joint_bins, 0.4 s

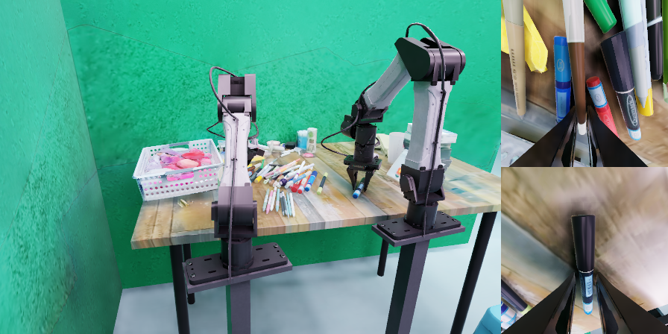R joints -3 94 49 -46 0 46, 249 -242 14, -2 1 -100, -76 -66 1, 31. L joints -18 143 123 -67 -3 45, 474 89 16, 6 3 -100, -89 -46 -7, 17. Camera -524 371 421, 89 -29 -35, -31 -95 -1

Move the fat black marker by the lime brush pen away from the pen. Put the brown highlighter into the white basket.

128 128 128 128 128 128 77 129 127 127 130 132 128 43
